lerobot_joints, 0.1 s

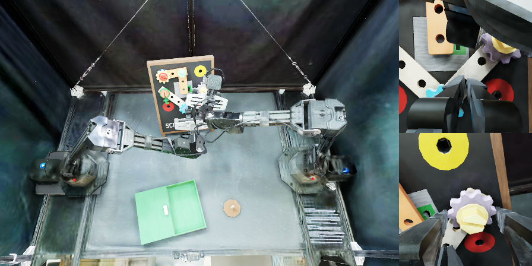R joints -12 13 7 -70 66 118, 271 -43 218, 90 10 -43, -1 -97 -24, 54. L joints 3 38 -5 85 89 58, 243 2 179, 99 8 -7, 8 -100 -2, 0. Camera -286 -20 962, 44 -1 -90, -1 -100 0
{"right_j1.pos": -11.8, "right_j2.pos": 13.1, "right_j3.pos": 7.0, "right_j4.pos": -70.0, "right_j5.pos": 66.3, "right_j6.pos": 118.5, "right_grip.pos": 91, "left_j1.pos": 3.0, "left_j2.pos": 38.1, "left_j3.pos": -5.3, "left_j4.pos": 85.3, "left_j5.pos": 89.3, "left_j6.pos": 58.5, "left_grip.pos": 0}

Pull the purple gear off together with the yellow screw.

{"right_j1.pos": -11.5, "right_j2.pos": 12.1, "right_j3.pos": 7.6, "right_j4.pos": -69.5, "right_j5.pos": 66.0, "right_j6.pos": 118.1, "right_grip.pos": 21, "left_j1.pos": 3.5, "left_j2.pos": 38.4, "left_j3.pos": -5.0, "left_j4.pos": 85.0, "left_j5.pos": 89.2, "left_j6.pos": 58.1, "left_grip.pos": 0}
